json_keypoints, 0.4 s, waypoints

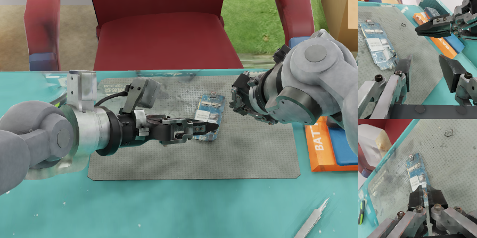R 773 -105 67, 58 28 -76, -36 -75 -55, 8. L 723 -54 75, 43 -82 -38, -65 -57 50, 37. Camera -1 1 844, 69 -1 -72, -1 -100 0
{"right": {"points": [702.6, -138.9, 159.0, 777.6, -94.7, 75.2, 767.5, -115.9, 59.7]}, "left": {"points": [671.8, 44.1, 121.2, 704.3, -70.7, 89.8, 741.7, -38.0, 61.1]}}

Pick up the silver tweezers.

{"right": {"points": [641.9, -152.5, 174.5, 717.1, -122.1, 84.4, 702.3, -148.7, 69.5]}, "left": {"points": [637.4, 35.0, 116.5, 675.2, -80.9, 102.5, 704.5, -55.9, 68.7]}}
